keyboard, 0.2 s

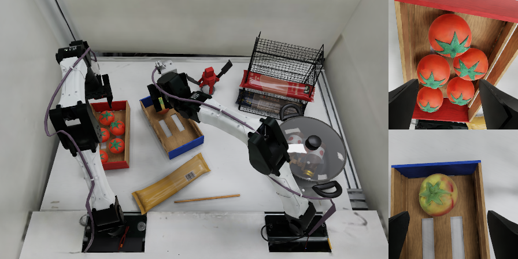R -94 808 599, -37 53 76, 90 0 44, 87. L -351 830 567, -2 100 9, 96 -1 29, 69. Camera 951, 1 87 49, 100 -1 0

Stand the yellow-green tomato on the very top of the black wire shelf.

R> a2 f11 w4 L> x1
